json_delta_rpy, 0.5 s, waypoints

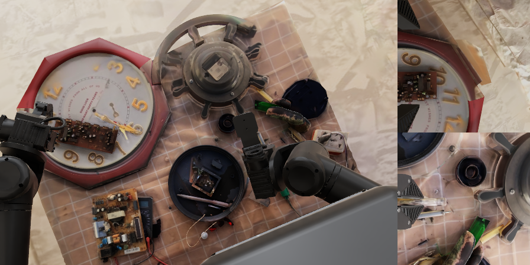R 226 -161 38, 24 -20 -95, -11 -98 18, 10. L 453 344 125, 14 20 -97, 82 -57 0, 108. Camera 166 37 992, 17 -7 -98, -38 -92 0

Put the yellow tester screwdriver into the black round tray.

{"right": {"position": {"x": -25.5, "y": 63.4, "z": 41.2}, "rotation": {"roll": 2.9, "pitch": 0.6, "yaw": 17.3}, "grip": 0.00}, "left": {"position": {"x": -0.1, "y": 0.1, "z": -0.1}, "rotation": {"roll": 0.0, "pitch": 0.0, "yaw": -0.1}}}
